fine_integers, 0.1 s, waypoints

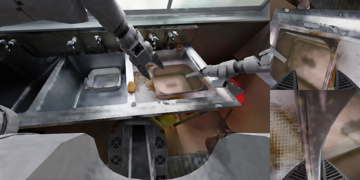R 473 -384 -17, 49 37 -79, -10 92 38, 23. L 361 -81 136, 4 -60 -80, -35 74 -58, 74. Base. Head 0 57. Camera 44 25 449, 55 0 -83, 0 -100 0
47291,-38357,-1669,67,25609,5387,2347,36139,-8112,13619,5357,-28582,9705,7396,0,0,0,0,9971

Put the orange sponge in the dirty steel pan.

47293,-38370,-1660,95,25597,5391,0,33902,-5174,11343,2256,-30677,7561,7538,-16,-25,3,0,9816
